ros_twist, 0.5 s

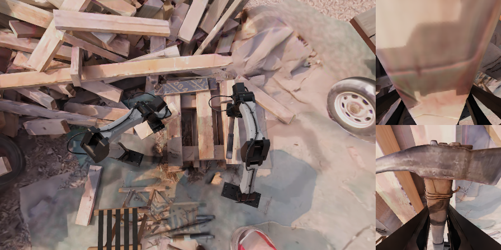R 409 -171 79, -5 0 -100, 20 -98 -1, 31. L 231 226 91, 4 -6 -100, -65 -76 2, 90. Camera 50 -18 1168, 20 6 -98, 31 -95 0

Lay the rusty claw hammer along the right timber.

right_twist: {linear: {x: 0.023, y: 0.007, z: -0.058}, angular: {x: 0.00, y: 0.01, z: 0.19}}
right_gripper: {position: 0.000}
left_twist: {linear: {x: 0.015, y: -0.113, z: -0.003}, angular: {x: 0.04, y: 0.05, z: -0.30}}
left_gripper: {position: 0.049}
